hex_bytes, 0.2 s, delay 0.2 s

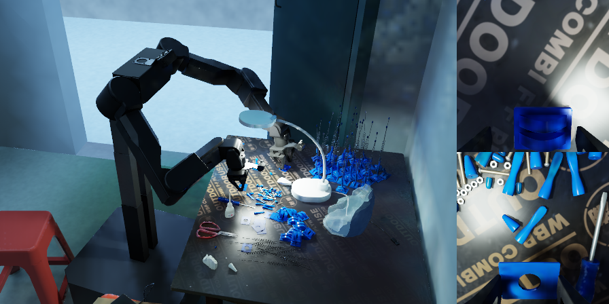R 51 1150 1453, 18 98 -3, -22 1 -98, 40. L 241 1181 1643, 22 96 -17, -60 -1 -80, 61. Camera 1204, 0 56 83, 100 0 0

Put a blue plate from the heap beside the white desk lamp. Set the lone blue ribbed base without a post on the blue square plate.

6DD73880A81075B759B5F7FD80680D800800800624
